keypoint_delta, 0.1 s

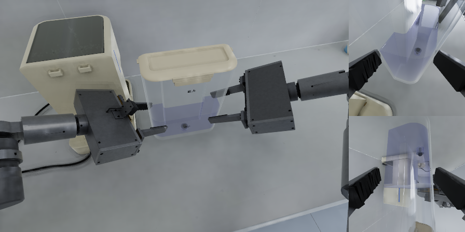R 106 400 298, -85 50 15, -17 0 -99, 76. L -52 404 267, 75 50 43, 50 -1 -86, 75. Camera 545, 0 83 56, 100 0 0

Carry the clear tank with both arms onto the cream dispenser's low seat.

R486500497499501495501500505 L487500497498500504503500495
